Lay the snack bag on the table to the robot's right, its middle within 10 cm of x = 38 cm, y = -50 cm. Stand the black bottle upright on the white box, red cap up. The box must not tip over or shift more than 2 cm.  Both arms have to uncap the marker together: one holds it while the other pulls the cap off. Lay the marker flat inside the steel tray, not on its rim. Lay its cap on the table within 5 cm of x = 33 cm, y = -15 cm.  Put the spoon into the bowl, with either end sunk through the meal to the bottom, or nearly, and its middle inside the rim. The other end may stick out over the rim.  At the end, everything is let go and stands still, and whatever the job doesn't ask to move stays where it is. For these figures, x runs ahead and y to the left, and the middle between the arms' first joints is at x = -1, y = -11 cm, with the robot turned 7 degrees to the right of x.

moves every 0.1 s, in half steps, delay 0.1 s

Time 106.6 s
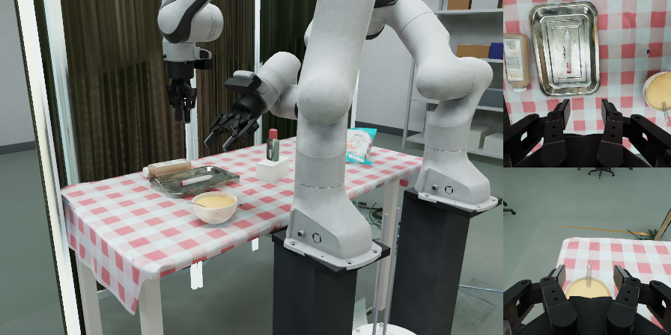C518 R479575507443559443430501571060e591490593 L452568554500600499562499421040e538456487

done
